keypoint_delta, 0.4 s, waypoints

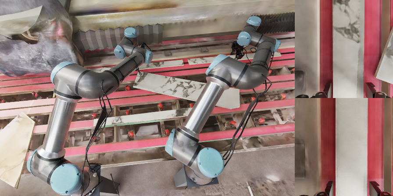R 632 988 926, 0 100 0, 10 0 -99, 60. L -114 990 849, 0 100 0, 10 0 -99, 59. Camera 1002, -2 86 50, 100 2 0

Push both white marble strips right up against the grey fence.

R501501498499499498498501507 L500501500499499494499500503
